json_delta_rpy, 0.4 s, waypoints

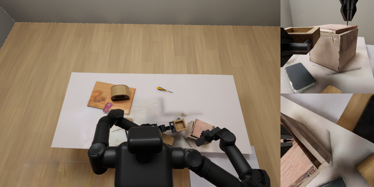R 145 -472 184, 0 0 -100, 88 47 0, 6. L 232 -238 139, 21 -92 -34, -8 33 -94, 14. Camera 6 3 1375, 40 2 -92, 1 -100 -2

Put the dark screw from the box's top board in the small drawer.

{"right": {"position": {"x": 1.5, "y": 1.3, "z": 17.3}, "rotation": {"roll": 0.0, "pitch": -0.1, "yaw": 0.0}, "grip": 0.00}, "left": {"position": {"x": -0.1, "y": 0.1, "z": 0.1}, "rotation": {"roll": 0.0, "pitch": 0.1, "yaw": 0.0}, "grip": 0.00}}
